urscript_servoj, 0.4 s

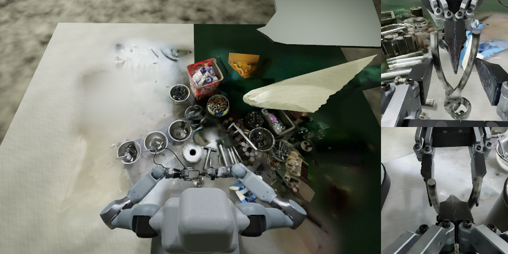R joints -61 32 -10 110 19 -2 -47, 260 -36 272, 1 85 -53, 100 0 2, 0. L joints 63 -44 11 -99 -21 -12 48, 261 -33 276, 0 -96 -27, -100 1 -2, 48. Camera 60 46 1557, 41 -1 -91, -1 -100 1
servoj([-1.0712, 0.5657, -0.1702, 1.9261, 0.3253, -0.0387, -0.8156]) # right
rq_move(255) # right
servoj([1.0959, -0.7724, 0.1894, -1.7294, -0.3741, -0.2156, 0.8460]) # left
rq_move(135) # left

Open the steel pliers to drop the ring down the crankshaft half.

servoj([-1.0870, 0.5745, -0.1784, 1.8981, 0.3144, -0.0139, -0.8055]) # right
rq_move(217) # right
servoj([1.0997, -0.7904, 0.2015, -1.6964, -0.3582, -0.2371, 0.8443]) # left
rq_move(226) # left
